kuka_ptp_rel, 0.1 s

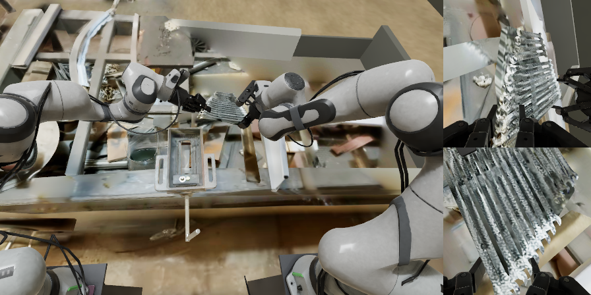R joints -26 32 37 -126 -26 169 -26, 607 -221 336, 27 26 -93, 80 -60 7, 59. L joints 18 77 -60 -82 0 146 12, 655 -57 346, -7 -84 -54, -25 -51 83, 29. Camera -16 -14 1152, 51 -11 -85, -6 -99 9

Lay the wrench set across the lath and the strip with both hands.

R: PTP_REL {A1 -0.99, A2 -1.37, A3 0.15, A4 -2.00, A5 0.60, A6 0.98, A7 0.43}
R: GRIP(20.0)
L: PTP_REL {A1 -1.49, A2 0.08, A3 0.32, A4 1.32, A5 -0.43, A6 -0.98, A7 0.35}
L: GRIP(0.1)
